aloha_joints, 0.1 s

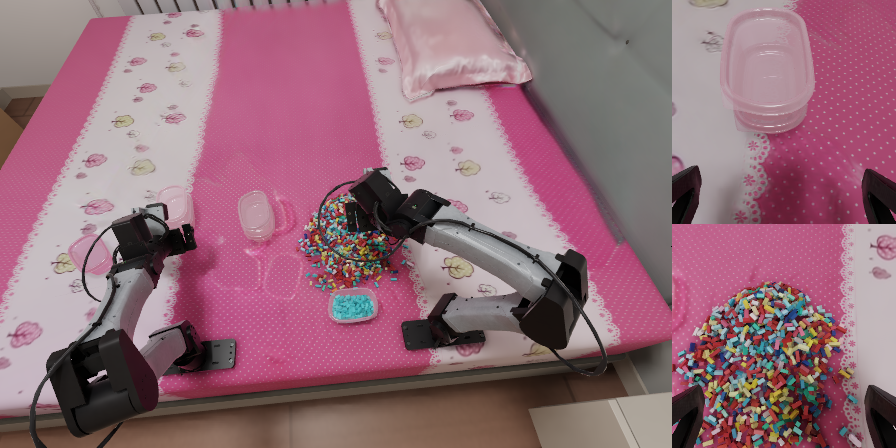R joints 45 66 59 -48 25 32, 258 -156 268, 66 6 -74, 9 -100 0, 98. L joints 15 57 27 -9 6 5, 299 372 176, 77 10 -64, 13 -99 0, 98. Camera -183 -38 919, 53 -3 -85, -9 -100 -2
[0.260, 0.996, 0.471, -0.164, 0.106, 0.088, 1.00, 0.779, 1.150, 1.027, -0.841, 0.442, 0.552, 1.00]

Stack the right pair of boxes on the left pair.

[0.261, 1.033, 0.380, 0.070, 0.088, 0.058, 1.00, 0.918, 1.233, 0.986, -0.704, 0.595, 0.680, 1.00]
